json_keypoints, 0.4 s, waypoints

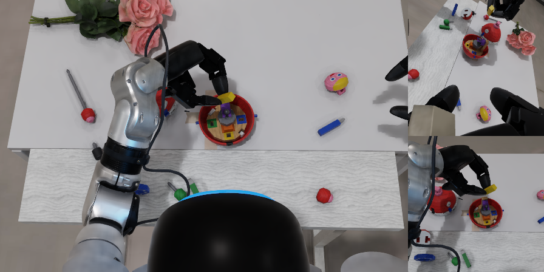R 300 -250 203, 13 82 -55, 89 15 43, 38, tips -11 54 128, -15 99 125, -48 36 55. L 316 15 173, -48 -71 -52, 87 -46 -18, 9, tips 16 77 121, 16 92 126, 51 47 52. Camera -1 2 845, 35 5 -93, -1 -100 -6
{"right": {"points": [284.3, -348.6, 269.6, 273.9, -254.0, 191.0, 325.1, -245.3, 215.9], "thumb": [-10.5, 53.9, 127.9], "index": [-14.8, 99.3, 125.0], "middle": [-47.5, 36.4, 55.3]}, "left": {"points": [374.1, 99.5, 234.8, 329.1, 7.8, 170.2, 303.5, 21.4, 175.4], "thumb": [15.6, 76.9, 121.1], "index": [15.8, 91.6, 125.9], "middle": [51.4, 46.8, 52.0]}}

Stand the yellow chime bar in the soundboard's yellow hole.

{"right": {"points": [283.8, -348.4, 270.4, 271.1, -254.7, 189.9, 327.2, -244.7, 217.7], "thumb": [-10.3, 54.8, 127.7], "index": [-14.7, 98.8, 124.9]}, "left": {"points": [382.0, 86.8, 244.8, 331.8, -4.3, 184.1, 314.6, 5.5, 187.0], "thumb": [15.8, 76.4, 121.3], "index": [16.1, 92.5, 126.3]}}
